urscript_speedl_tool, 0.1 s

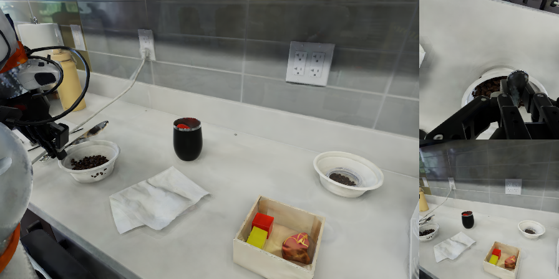R -354 315 508, 8 98 20, -94 1 34, 19. Camera 427, 0 48 88, 100 0 0

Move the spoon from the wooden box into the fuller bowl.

speedl(in_tool([0.000, 0.000, 0.000, 0.00, 0.00, 0.00]), a=5)
rq_move(254)
